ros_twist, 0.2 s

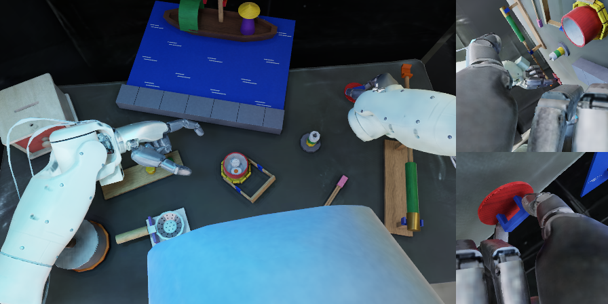R 585 -343 67, 47 20 -86, -21 97 11, 29, tips -42 -78 198, -40 -115 198, -20 -77 98, -1 -80 91, 17 -86 81. L 426 103 135, -42 -72 -56, 91 -29 -30, 93, tips -63 48 198, -64 156 196, -20 75 101, 1 78 94, 18 84 83. Camera 173 44 791, 36 -4 -93, -11 -99 0

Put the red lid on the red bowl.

right_twist: {linear: {x: 0.057, y: 0.137, z: 0.024}, angular: {x: 0.01, y: -0.12, z: 0.66}}
right_gripper: {position: 0.000}
right_thumb: {thumb_x: 0.000, thumb_y: 0.000, thumb_z: 0.000}
right_index: {index_x: 0.000, index_y: 0.000, index_z: 0.000}
right_middle: {middle_x: 0.000, middle_y: 0.000, middle_z: 0.000}
right_ring: {ring_x: 0.000, ring_y: 0.000, ring_z: 0.000}
right_little: {little_x: 0.000, little_y: 0.000, little_z: 0.000}
left_twist: {linear: {x: 0.000, y: 0.000, z: 0.000}, angular: {x: 0.00, y: 0.00, z: 0.00}}
left_gripper: {position: 0.095}
left_thumb: {thumb_x: 0.000, thumb_y: 0.000, thumb_z: 0.000}
left_index: {index_x: 0.000, index_y: 0.000, index_z: 0.000}
left_middle: {middle_x: 0.000, middle_y: 0.000, middle_z: 0.000}
left_ring: {ring_x: 0.000, ring_y: 0.000, ring_z: 0.000}
left_little: {little_x: 0.000, little_y: 0.000, little_z: 0.000}
